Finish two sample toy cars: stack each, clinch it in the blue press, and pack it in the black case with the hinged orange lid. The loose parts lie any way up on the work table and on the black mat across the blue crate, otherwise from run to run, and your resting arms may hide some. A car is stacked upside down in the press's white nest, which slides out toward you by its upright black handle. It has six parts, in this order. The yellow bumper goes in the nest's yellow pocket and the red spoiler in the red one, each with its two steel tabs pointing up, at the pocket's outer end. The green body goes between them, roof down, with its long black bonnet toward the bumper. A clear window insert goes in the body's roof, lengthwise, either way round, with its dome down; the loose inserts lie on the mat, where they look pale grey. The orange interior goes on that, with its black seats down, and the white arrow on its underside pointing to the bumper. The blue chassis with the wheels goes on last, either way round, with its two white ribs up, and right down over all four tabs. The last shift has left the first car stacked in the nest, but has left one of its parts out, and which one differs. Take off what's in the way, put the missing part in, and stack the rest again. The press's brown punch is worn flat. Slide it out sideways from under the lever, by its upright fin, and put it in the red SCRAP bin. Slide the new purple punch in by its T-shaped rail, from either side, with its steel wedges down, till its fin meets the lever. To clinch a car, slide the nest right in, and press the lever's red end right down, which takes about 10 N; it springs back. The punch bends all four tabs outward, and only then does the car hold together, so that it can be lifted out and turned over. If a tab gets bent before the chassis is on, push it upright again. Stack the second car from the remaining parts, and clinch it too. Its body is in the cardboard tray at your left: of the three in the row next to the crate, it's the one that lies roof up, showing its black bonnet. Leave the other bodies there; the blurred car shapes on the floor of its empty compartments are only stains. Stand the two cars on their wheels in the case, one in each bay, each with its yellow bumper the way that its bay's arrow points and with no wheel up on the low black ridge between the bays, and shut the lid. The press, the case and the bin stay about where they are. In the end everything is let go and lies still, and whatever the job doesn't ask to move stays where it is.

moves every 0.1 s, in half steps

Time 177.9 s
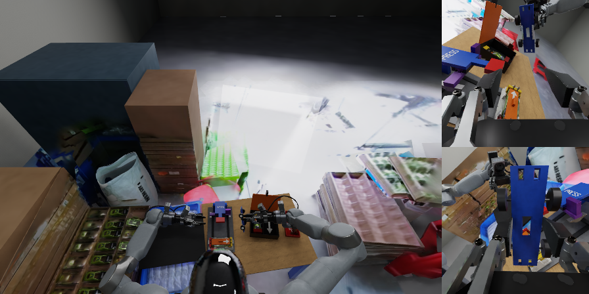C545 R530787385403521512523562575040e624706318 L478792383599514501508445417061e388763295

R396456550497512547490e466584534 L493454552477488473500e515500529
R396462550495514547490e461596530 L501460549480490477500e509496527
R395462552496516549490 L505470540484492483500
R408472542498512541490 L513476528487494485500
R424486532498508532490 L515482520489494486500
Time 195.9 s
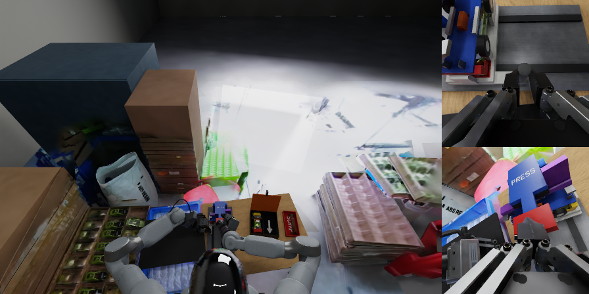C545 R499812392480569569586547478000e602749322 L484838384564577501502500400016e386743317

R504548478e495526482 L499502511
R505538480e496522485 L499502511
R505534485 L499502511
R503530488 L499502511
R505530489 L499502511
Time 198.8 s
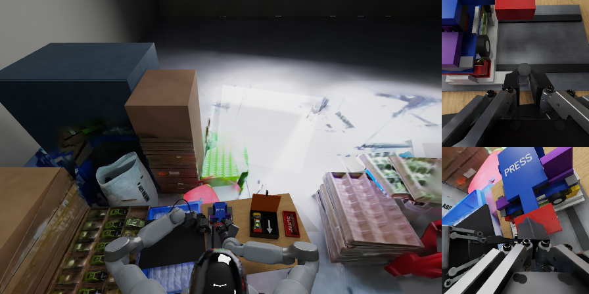C545 R498822389479568570585548478000e601754318 L484838384564577501502500400016e386743317

L499502511
L499502511
R502504496 L499502511
R502506496 L499502511
R507480499497500496500 L499502511
R513454504494502495500 L499502511
R507428517 L499502511
R500414529 L499502511
R498428519 L499502511
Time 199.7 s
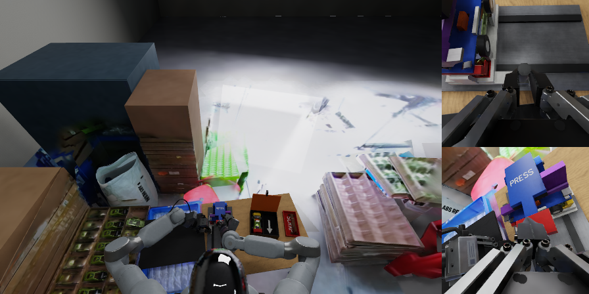C545 R500810391482571568586545476000e602750322 L484838384564577501502500400016e386743317

R498442508e504492502 L499502511
R499470502e502502496 L499502511
R499488502 L499502511
L498502490
R502498501 L499502470
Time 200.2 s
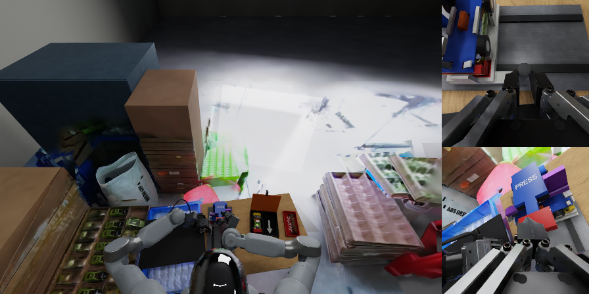C545 R499805392481571568586545476000e602749322 L484838383564577503503501400016e385743316

R504496502 L501500443
R501498503 L503500426
L502500421
L504500422
L504500422e476506453
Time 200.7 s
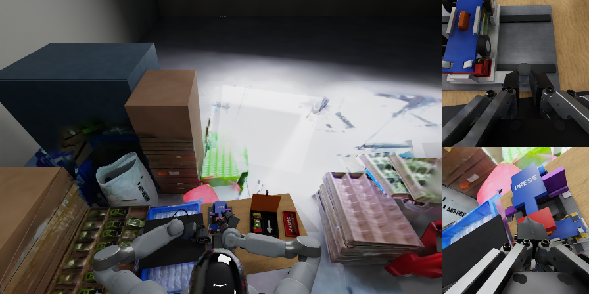C545 R500805392481571568586545476000e602749322 L484838366564577503504501400016e378742307

L502500421e477506451
L503500426
Re501490507 L504500431
Re503488508 L504500442
L504500451
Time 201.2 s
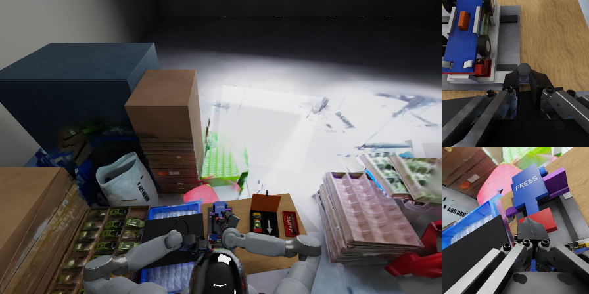C545 R500804392481571568586545477000e602748323 L485838351564577503504501400016e373741298

L503502461
L502502468
L501502474
L502502477
L502502483
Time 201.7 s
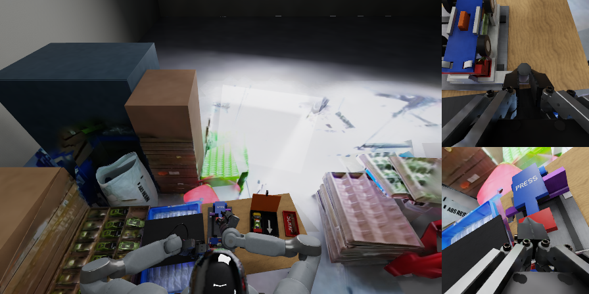C545 R500804392481571568586545477000e602747323 L485838346564577503504501400016e372740295

L502502487
L502502492
L502502492
L502502492
L502502492
L502502492
L501502494
L501500494
L500500496
L502502496
L501502498500500500524
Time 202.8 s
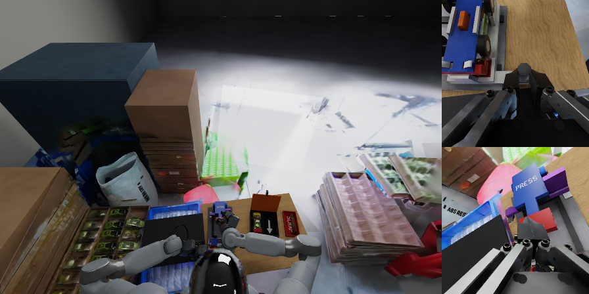C545 R500804392481571568586545476000e602747323 L485838345564577503504501400019e372740295

L501500498500500500524
L500500500500500500518
L500498504500500500505
L500498504
L499498506
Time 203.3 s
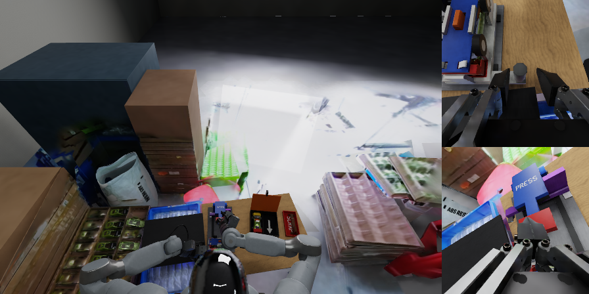C545 R500804392481571568586545476000e602746324 L485838344564577502503500400040e371740294

L499498506
R498478499496494494500 L484480506
R497458501493490488500 L471462504
R512424512490486480540 L469458505
R528408511484482474540 L479460503
R566422519483482476540 L489476504
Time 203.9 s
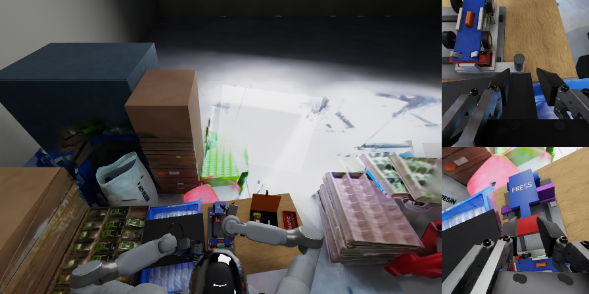C545 R505792392487582556595527483035e603736329 L479831344563577502503500400040e368734291

R601454520481482475528 L498490504
R624498515475488474515e554432484 L502496501
R618518517475490479507e544440483 L502496501
R616544514474492481500
R611560509472494484500
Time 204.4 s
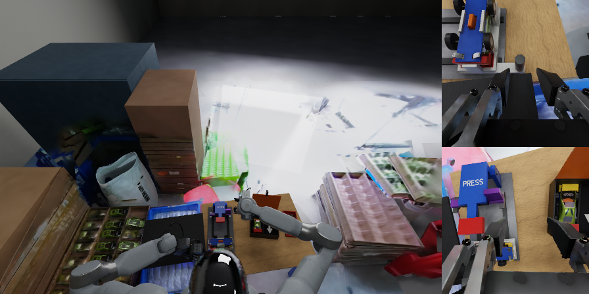C545 R534796394498594533600505492056e614723326 L479831344563577502503500400040e368734291

R602572505472498489500
R599578506471502491500e510476498
R590588501471502495500e503478504
R592588507473504496500
R575578501479506499500
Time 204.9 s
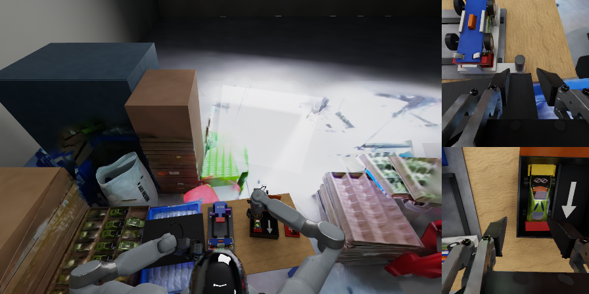C545 R556816395502600509600499491056e616719325 L479831344564577502503500400040e368734291

R555566500484506501500
R534548499488502503500e487452527
R532534502491502500500e483440532
R521516501
R512508499
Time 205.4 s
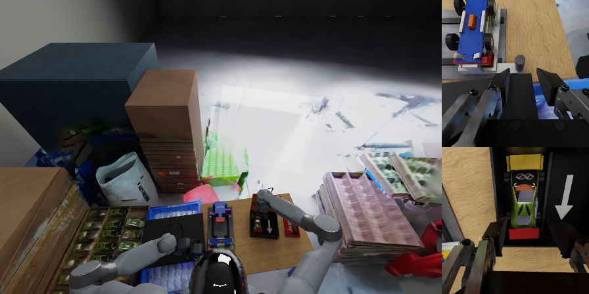C545 R564825395501600501599499488056e614712329 L479830344564577502503500400040e368734291

hold
hold
hold
hold
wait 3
L506484510499500502500
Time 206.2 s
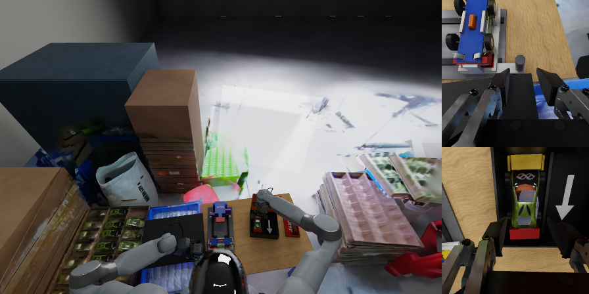C545 R563825395501600501599499489056e613712329 L479830344563577502504500400040e368734292

L511470519500500504500
L526446537500500509522
L536434546499502511522
L551434569502502510515
L554452577500500513500
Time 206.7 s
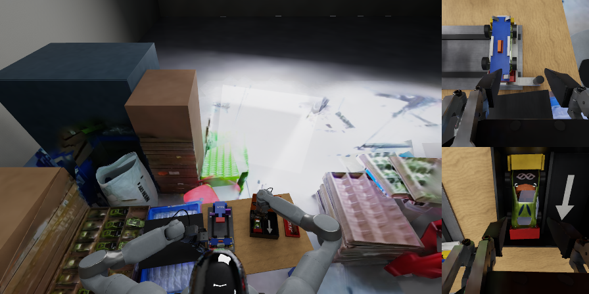C545 R563825395501600501599499489056e613712329 L487817356556583502503500400061e373735302

L547492563499500511500
L535526548500500509500
L516544523498500508500
L512536512497500505500
L502524505
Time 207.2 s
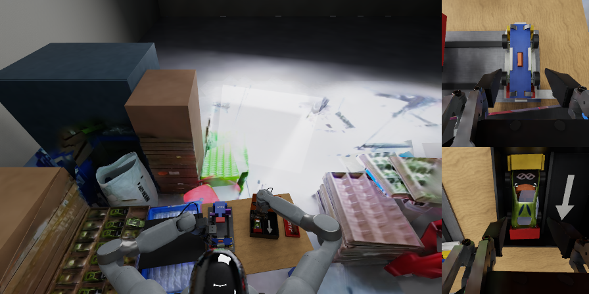C545 R563825395501600501599499489056e613712329 L494821365551586501503500400061e382740314

L500510500
L498506499
L499506497
L499506497
L498504499
L499504497
L499506497
L499506497
L499504497
L499504497
L499504497
L499504497
L499504497
L499504497
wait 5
L512518503
L522536506501502503500
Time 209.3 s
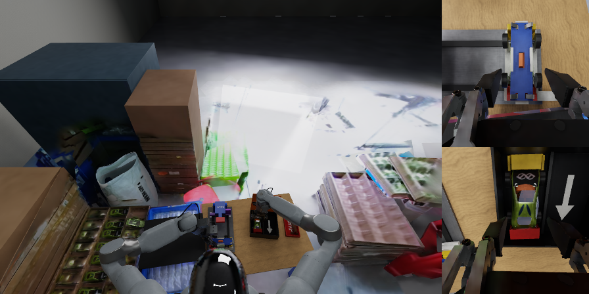C545 R563825395501600501599499489056e613712329 L495824365550587501503500400061e384741316

L523542502
L521538503
L514532502
L513526502e511498514
L509518504e506490514
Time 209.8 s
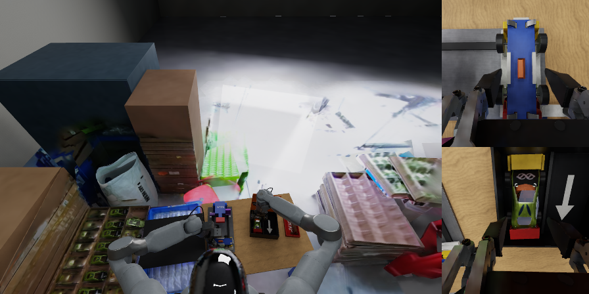C545 R563825395501600501599499489056e613712329 L500833365549587500502499400061e389745319

L506510505
L504504506502500501468
L501500503500500500468
L499498502501500498478
L498498504501498498490
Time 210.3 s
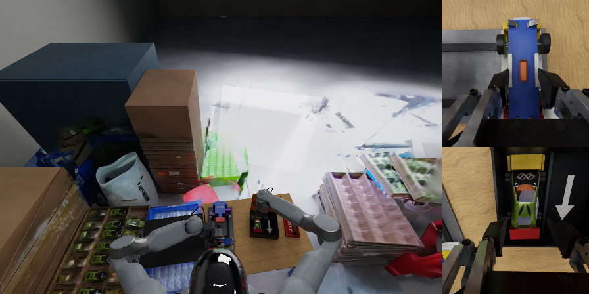C545 R563825395501600501599499489056e613712329 L501834365549587501502500400040e390745320

L498498504500498500490
L498498504500500500490
hold
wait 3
R512476517510496489500 L499488502
R521454535519492478500 L501480503
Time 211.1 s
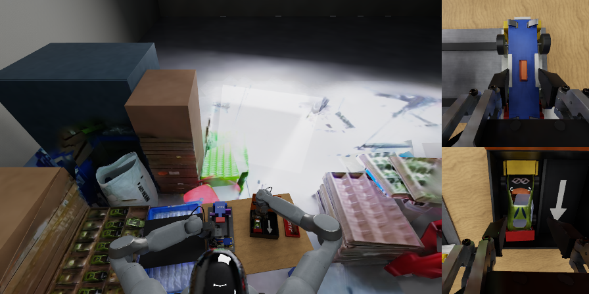C545 R566823397507600505599494490056e613711329 L501833365549587501502499400040e389744320

R519434543526488473511 L501464503
R523430544528488469511 L501454503
R524426547530486466508 L503442504501498494490
R527420551533486465500e488454512 L505436503499498488490e478466496
R523418549533486465500e485450513 L505440504496498476490e468468483
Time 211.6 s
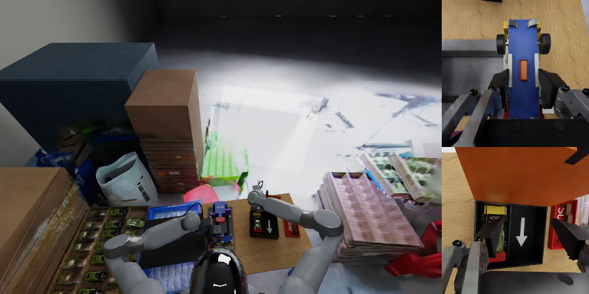C545 R574803411534587535594465495067e612702331 L501821365555584500503498400040e385739319

R529416550533486463500 L503446508496498467490
R528420549535486464500 L492456507494496466490
R528422547535486464500 L493456510492494465490
R525422545533486465500e480466513 L494454513492494465490
R527420546533488465500e478464514 L493456514494494466490
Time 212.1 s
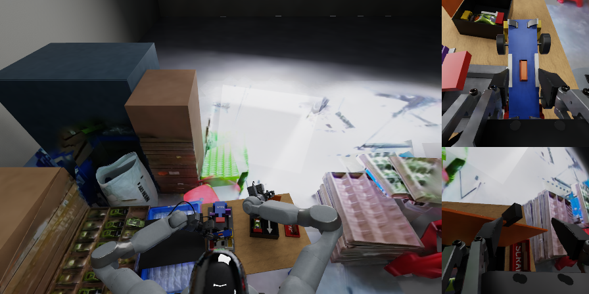C545 R581781425553555565578438490067e608695334 L501808367579562498504490401040e378738310

R530412548535488464500 L493456514492494465490
R529418545533488463500 L491456514492494465490
R527418544533488465500 L491458518492494465490
R527416544534488466500 L491458518492496465490
R530412543535488464500 L494460522494494466490
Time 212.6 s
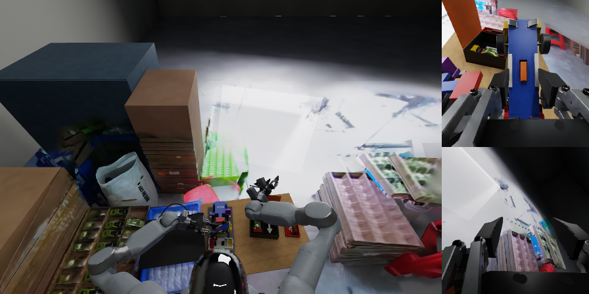C545 R587757438554512583556421475067e605692336 L499796370594533498504482402040e377741305

R528414543533488463500 L500458522494494466490e513538486
R526410539533488463500 L508464515493496468490e518542491
R522406537533486463500 L513468515494496471490
R504410520533486463500e532540480 L514478511495496478490
R491414505533488463500e555574464 L514484511497496483490
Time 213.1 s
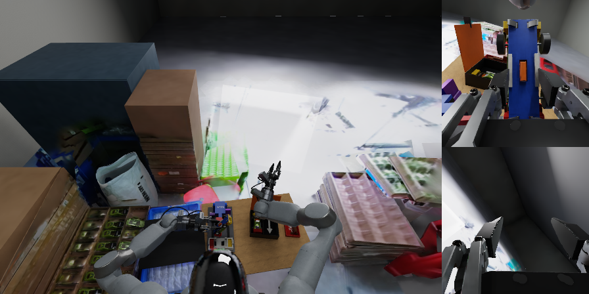C545 R587732447537467587531416455067e607697334 L502789374600509500502476403040e380749303

R477458473529488467500 L513486506498498486490
R458482453530488466500 L512488503497500488490
R452524439527486467500e534636443 L507492503499500493490
R452542434527486467500 L503496504
R458556435526488464500 L501494503
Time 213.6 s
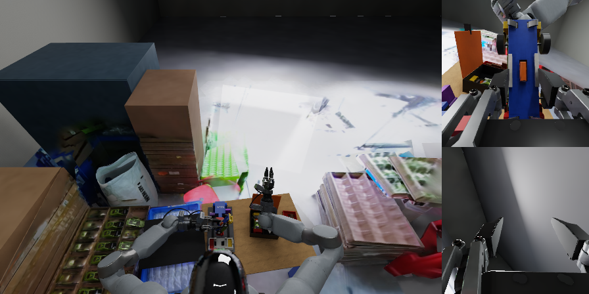C545 R571731433506435576512425435067e616725322 L504788374600503500501475403040e382751304

R455554436527486462500e499600451 L502494501
R459560438525486463500 L502494501
R462562441525486463500 L502494501
R455560441524484460500 L502494501
R461564443521484461500 L502494501
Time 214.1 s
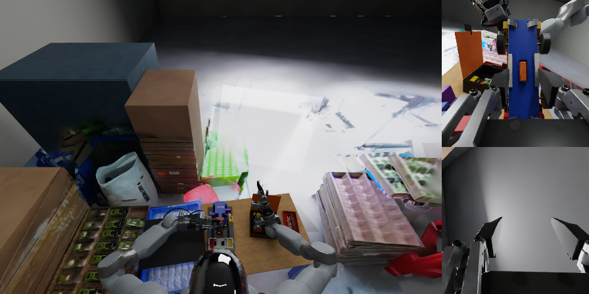C545 R555746415466424556500441419067e615746311 L504788374600502500501475403040e382751304

R461562443522484459500 L503496499
R460562445520484459500
R463562447517484460500
R461562448517484460500e486542464
R459562447517484460500
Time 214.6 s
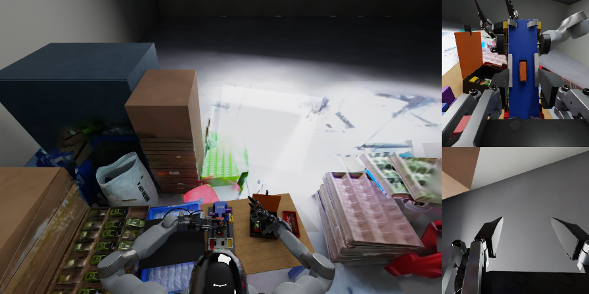C545 R540763398428438532496458409067e612756303 L504787374600502500501475403040e382751304

R462558450516484459500
R459558447512482457500
R454560444513480455500
R449562440511478454500
R448560442509480453500
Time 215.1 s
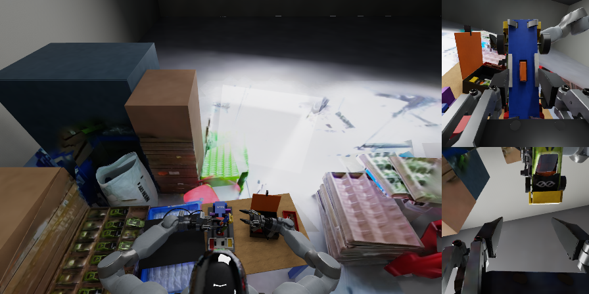C545 R527781383405472512497470405067e616751302 L504787374600502500501475403040e382751304

R458548449508482461500
R463538453506484470500
R466536459505488471500
R471532464504488473500
R482514478500492487500
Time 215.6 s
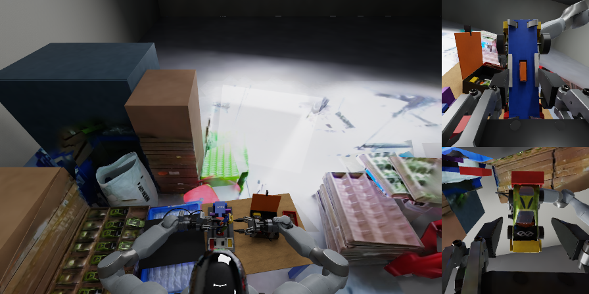C545 R519792373400499499501475403067e621744303 L504787374600502500501475403040e382751304

R495498493
hold
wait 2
R482498500
R460498501
R449496495
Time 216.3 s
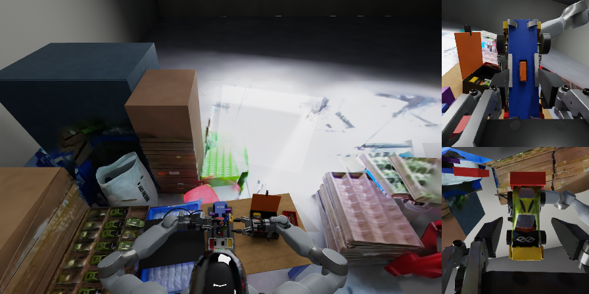C545 R514792373400499500500474403067e621744304 L504787374600502500501475403040e382751304

R452496494
R463498498
R470498499
R477498498
R479498497
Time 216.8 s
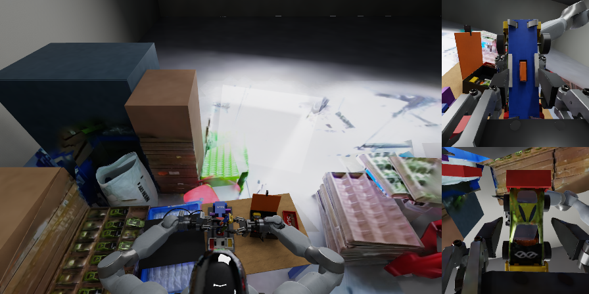C545 R506792373400499499501474403067e619745306 L504787374600502500501475403040e382751304

R487498498498498499468
R494498499498498499468
R498498499500498500478
R498500499500500500490
R498500499500500500490
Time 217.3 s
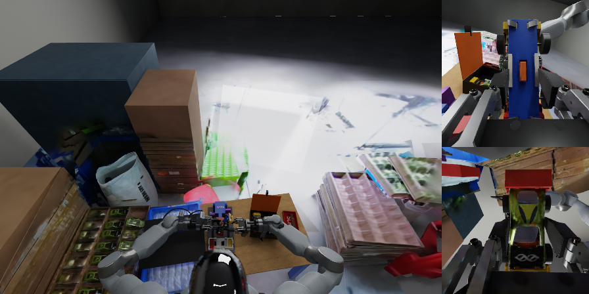C545 R505791373400500499501474404046e619745306 L504787374600502500501475403040e382751304

R498500499500500500490
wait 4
L500500500500500500514
L500500500500500500513
L500502500500500500510
hold
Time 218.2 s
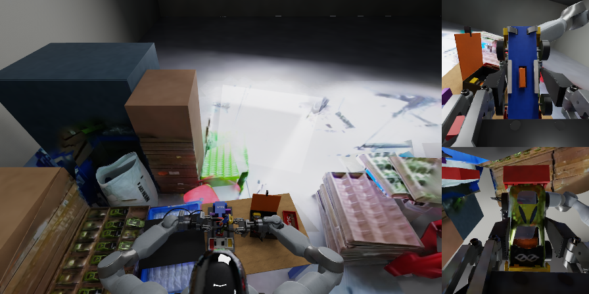C545 R505792373400500499501473404046e619745306 L504787374600501500500475403052e382751304

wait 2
L497504501
L482502500
L465502499
L454502504
L454504504
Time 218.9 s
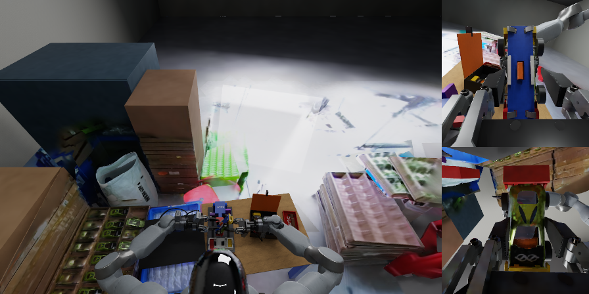C545 R505792373400500499501474404046e619744306 L498786374600501500500475403052e381750302

R520494496504498497490 L461502503
R540490490507494495490 L466504501
R553476481519488483490 L481502502
R553462472528484474490 L492502503
R557450470534480472490
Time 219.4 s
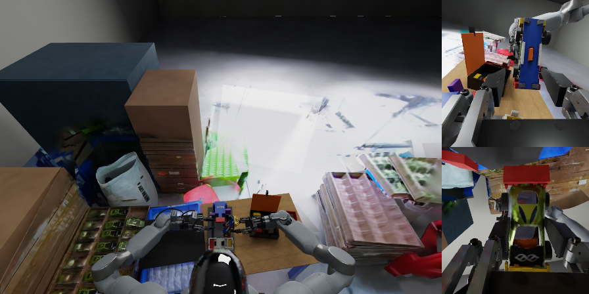C545 R516787368402515490509488401046e626735303 L493787374600501500500475403052e379749301

R559454469534478470490
R569458478535478468490
R573460482535478468490
R578470491533478469490
R580478496533478469490
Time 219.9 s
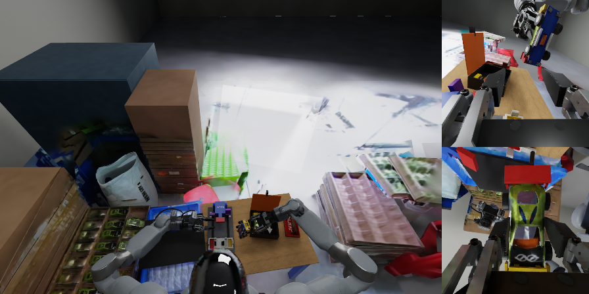C545 R535779362415548479530512405046e633721297 L493787374600501500500475403052e379749301

R582488509535478468490
R582494515537478469490
R581506521534480470490
R579514525533480469490
R574522531535478468490
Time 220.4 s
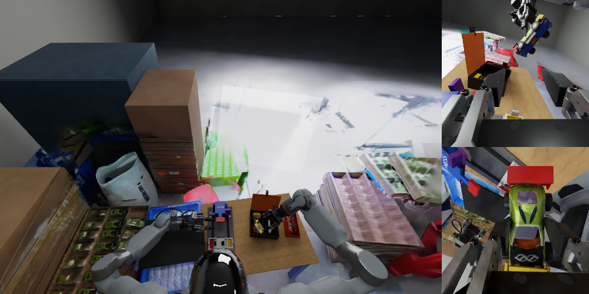C545 R556782366438577484555528421046e635714295 L493787374600502500500475403052e379748301

R569526536535478468490
R564534538533480469490e503478499
R561538539526478473490e497386525
R535526519518488482490
R571532528517490470490e363136614
